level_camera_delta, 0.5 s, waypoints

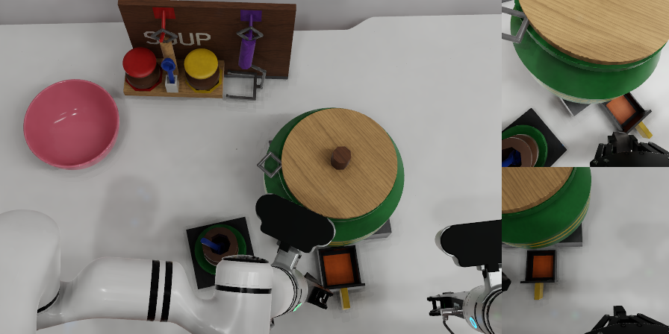R 275 938 116, -2 98 21, 99 0 11, 0. L 83 975 140, 28 95 17, 86 -17 -47, 26. Camera 1040, 0 95 31, 100 0 0

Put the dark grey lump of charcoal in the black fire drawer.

R500500500500500500500 L533502516507500489474
